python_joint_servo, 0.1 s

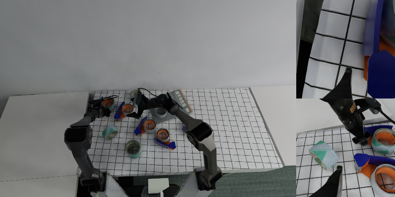R joints 32 119 -94 65 44 -86, 374 117 202, 14 84 -53, 98 -17 -1, 97. L joints 2 111 -60 8 18 -12, 419 336 36, 43 8 -90, 15 -99 -1, 71. Camera -95 20 1066, 52 -1 -85, -1 -100 0
right.servo_j([0.552, 2.081, -1.637, 1.131, 0.760, -1.504])
right.gripper.move(0.097)
left.servo_j([0.033, 1.939, -1.048, 0.133, 0.309, -0.207])
left.gripper.move(0.071)

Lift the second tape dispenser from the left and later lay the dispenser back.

right.gripper.move(0.098)
left.servo_j([0.030, 1.823, -1.034, 0.099, 0.411, -0.170])
left.gripper.move(0.072)
